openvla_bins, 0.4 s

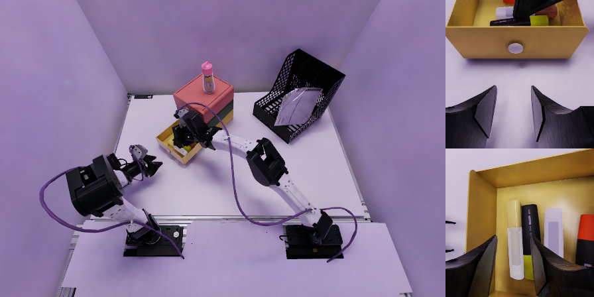R -209 -38 955, -75 -7 66, 62 -43 66, 41. L -296 52 919, 63 -50 60, 77 54 -35, 42. Camera 854, -2 -52 -85

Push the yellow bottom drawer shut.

157 108 53 128 128 128 129 134 101 140 135 120 118 167
